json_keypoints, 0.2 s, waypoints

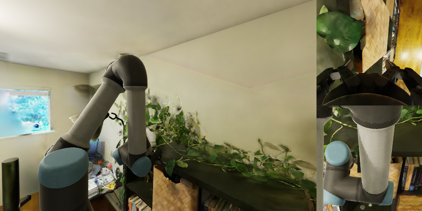R 470 85 -20, 50 0 -87, -87 1 -50, 84. Camera -78 -440 413, 73 69 -5, 69 -72 3
{"arm": {"points": [409.7, 85.3, 83.9, 515.0, 84.9, 6.1, 424.6, 85.7, -46.1]}}

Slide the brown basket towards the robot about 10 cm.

{"arm": {"points": [423.2, 86.6, 77.4, 510.7, 85.8, -10.8, 455.3, 86.0, -42.6]}}
